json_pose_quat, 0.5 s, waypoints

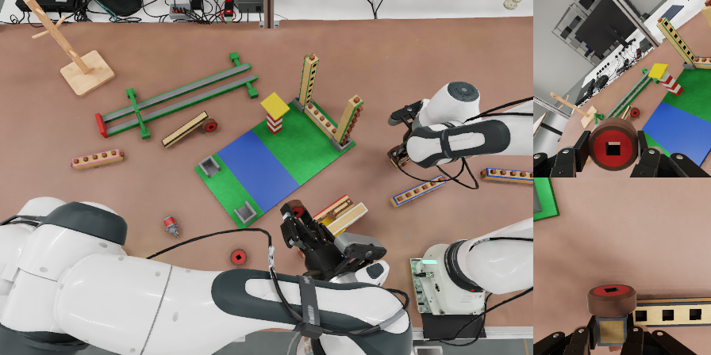R 347 -423 63, 0 0 -100, 46 -89 0, 32. L 85 -40 368, 85 38 -37, 3 -73 -68, 51. Camera -87 15 1036, 35 1 -94, -1 -100 -1
{"right": {"position": [0.347, -0.423, 0.063], "rotation": [0.002, -0.972, -0.235, 0.002], "gripper": 0.032}, "left": {"position": [0.085, -0.040, 0.368], "rotation": [0.327, -0.812, 0.166, -0.454], "gripper": 0.051}}

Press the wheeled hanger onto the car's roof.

{"right": {"position": [0.348, -0.420, 0.073], "rotation": [0.000, -0.972, -0.236, 0.002], "gripper": 0.000}, "left": {"rotation": [0.326, -0.812, 0.167, -0.454], "gripper": 0.012}}
